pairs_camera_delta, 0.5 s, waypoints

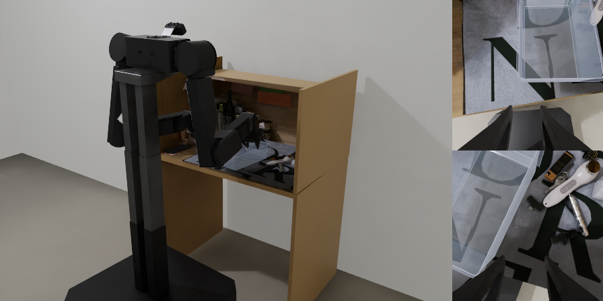R 124 -20 2000, 17 68 71, 94 11 -32, 45. L -95 -46 2046, 43 59 68, 71 25 -66, 31. Base. Camera 795, 0 -94 -34

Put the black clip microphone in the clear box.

R: rotation rx=-0.1 ry=+0.1 rz=+0.0 grip=+1 | L: position x=+0 y=+0 z=+0 rotation rx=+0.0 ry=+0.0 rz=-0.1 grip=+1 | base forward=+25 left=+6 turn_left=-0.1
